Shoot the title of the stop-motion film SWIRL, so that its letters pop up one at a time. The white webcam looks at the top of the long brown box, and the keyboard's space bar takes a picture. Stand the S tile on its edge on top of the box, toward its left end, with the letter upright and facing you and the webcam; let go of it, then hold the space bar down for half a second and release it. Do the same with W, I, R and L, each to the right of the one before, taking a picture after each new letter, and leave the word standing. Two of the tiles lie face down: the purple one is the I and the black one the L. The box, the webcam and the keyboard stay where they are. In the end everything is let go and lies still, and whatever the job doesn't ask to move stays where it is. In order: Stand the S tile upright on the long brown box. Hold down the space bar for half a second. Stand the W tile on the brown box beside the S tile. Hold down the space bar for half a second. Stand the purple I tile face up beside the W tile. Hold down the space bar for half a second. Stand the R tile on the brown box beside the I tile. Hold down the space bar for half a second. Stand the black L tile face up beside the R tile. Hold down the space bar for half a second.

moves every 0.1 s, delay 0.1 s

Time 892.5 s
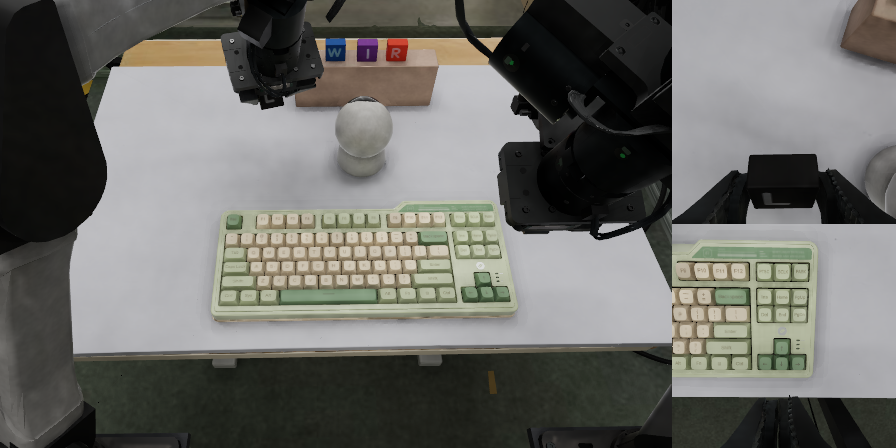C557 R547593314499595530600500504000 L484607369485591540596504527029

L528474532521502503490
L533472537523503503490
L527475531520502502490
L530475530520503502490
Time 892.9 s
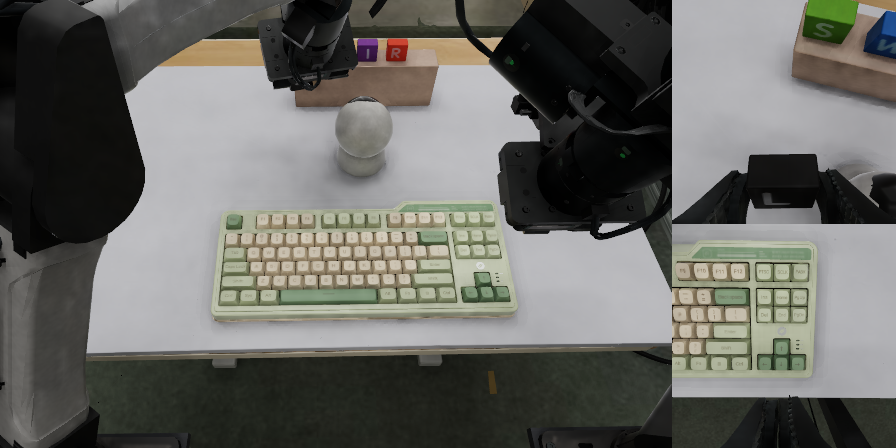C557 R547593314499595530600500504000 L493605375484584551597503524029

L530473531521503502490
L536470536524504502490
L530472530521504501490
L531472530521504501490
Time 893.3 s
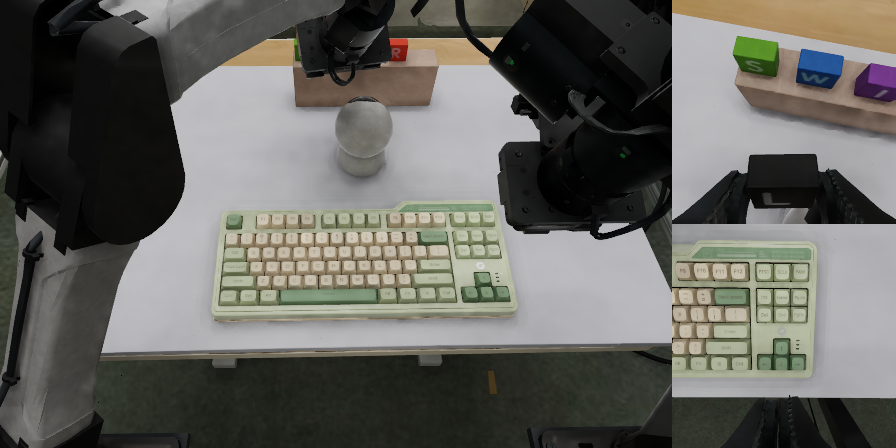C557 R547593314499595530600500504000 L503603381485577563598503519029

L532470532522504501490
L538468535525504500490
L532471529521503500490
L533471527522503500490
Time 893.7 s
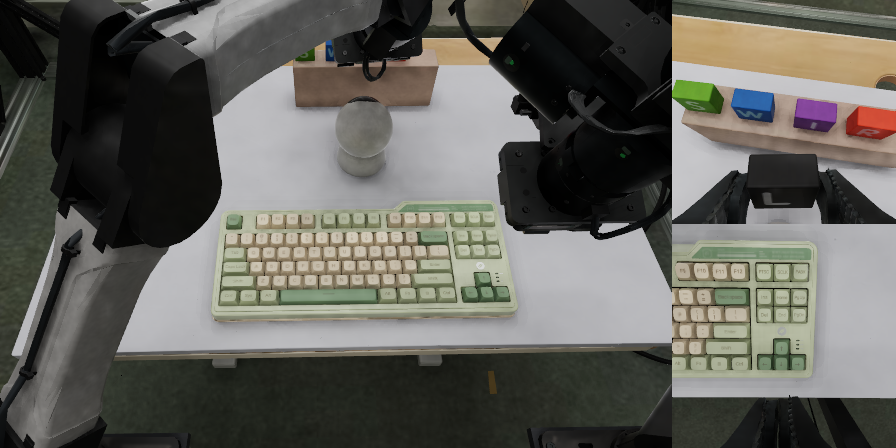C557 R547593314499595530600500504000 L513601387488567573599503514029

L535469530523503499490
L539468532525504499490
L530470526521503498490
L531473524522503497490
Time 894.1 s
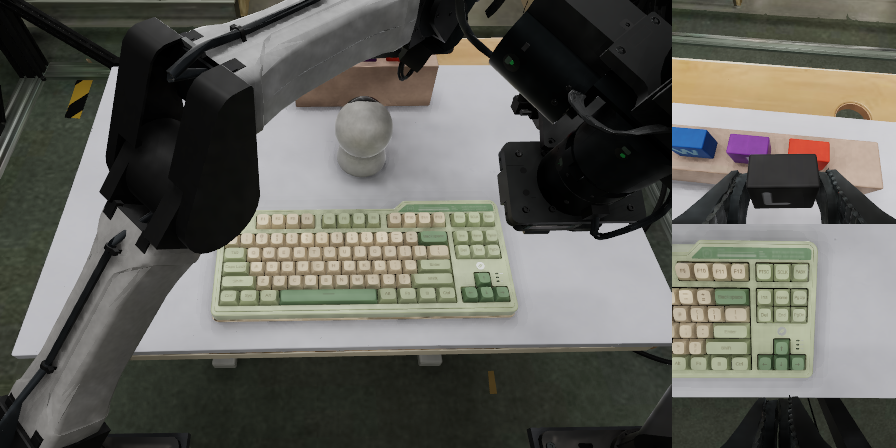C557 R547593314499595530600500504000 L524600393491556582600502509029

L533473526523503496490
L537472528526504494490
L529473522521503494490
L518482513515502496490
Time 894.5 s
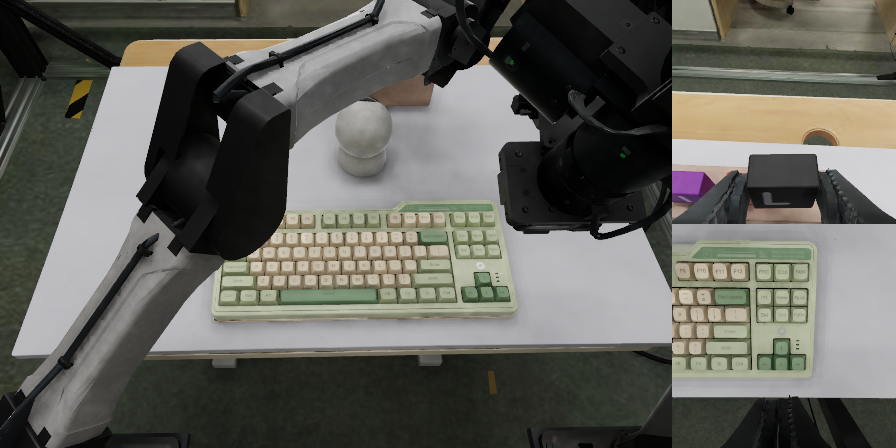C557 R547593314499595530600500504000 L533601398496545589600501504029

L509485509511500497490
L505490507509499498490
L503497505506499499490
L503501504505500500490
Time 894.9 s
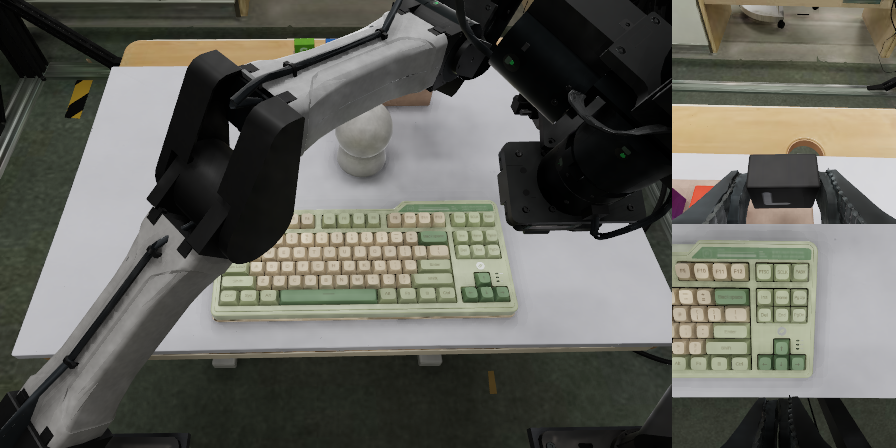C557 R547593314499595530600500504000 L535602399497542591600501503029

L504500504505500499490
L504499504505500499490
L505496504506500498490
L505496504506500498490
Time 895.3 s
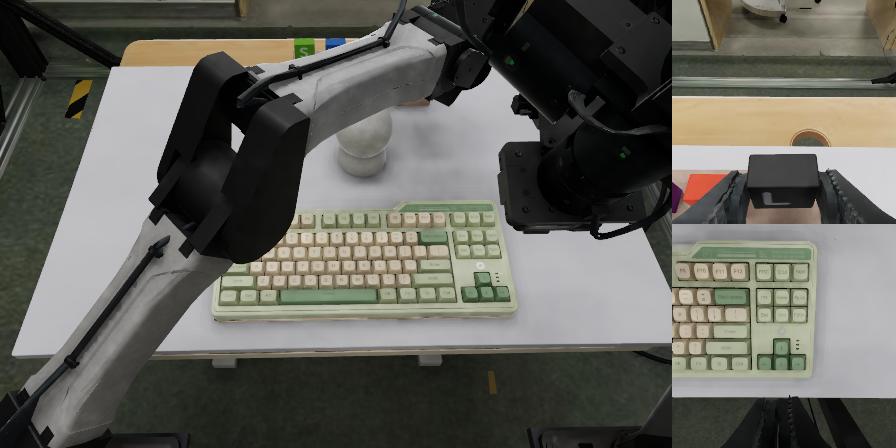C557 R547593314499595530600500504000 L534606399497543590600503502029

L506497504505500499490
L506493504505500498490
L505490505506500498490
L504485505506500497490
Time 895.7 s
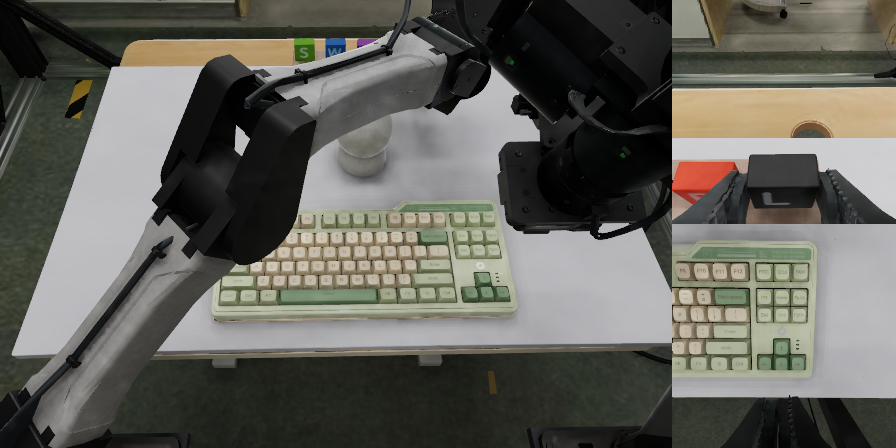C557 R547593314499595530600500504000 L535609398496545589600504502029

L504482505507500497490
L504482505507500497490
L504482505507500497490
L503484504506500497490
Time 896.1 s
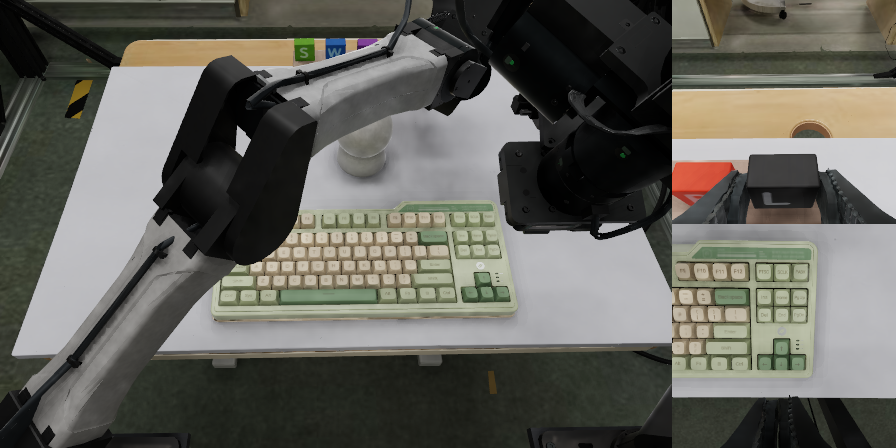C557 R547593314499595530600500504000 L535608399497543590600504501029

L502487503505499497490
L501489502503499498490
L500491501
L500493500
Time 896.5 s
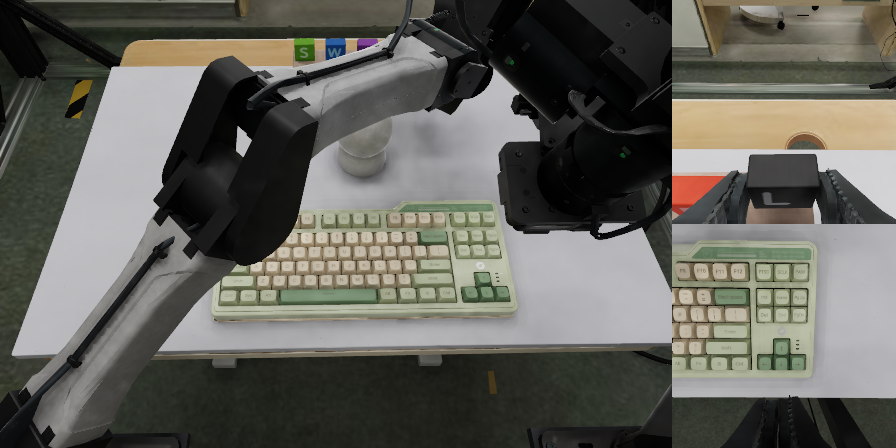C557 R547593314499595530600500504000 L536607400497540591600502502029

L500493500
L501493500
L501494500
L500494500
L500495500
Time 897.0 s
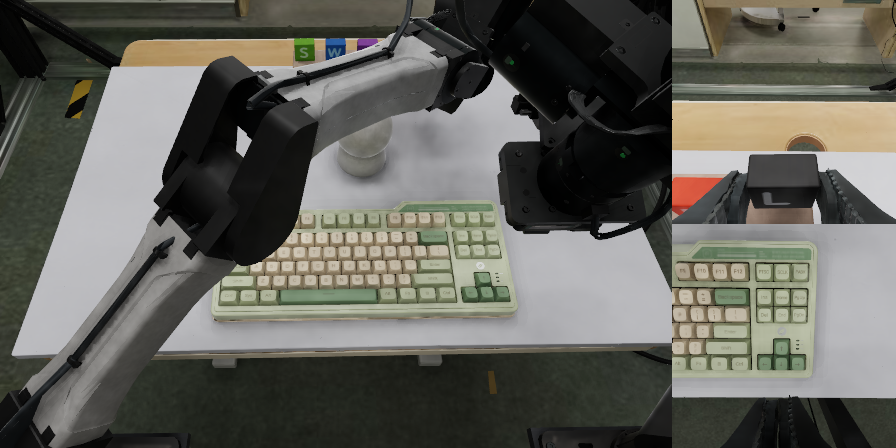C557 R547593314499595530600500504000 L536606400497540592600502502029

L500496500
L500496500
L499497500
hold
